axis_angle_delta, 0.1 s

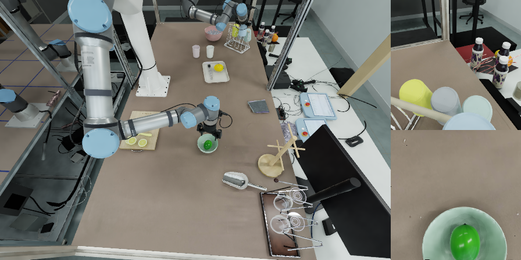R 480 -592 119, 0 0 -100, 93 -36 0, 88. L 793 561 254, 28 68 -67, 92 -38 0, 64. Camera 448 -1142 1009, -5 56 -83, 100 5 -3

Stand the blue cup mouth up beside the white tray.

right position: 0.0 0.0 0.0; rotation: -0.03 -0.75 0.66 0.1
left position: -0.3 -0.5 2.4; rotation: -0.01 0.73 -0.69 8.0; gripper: 2.3
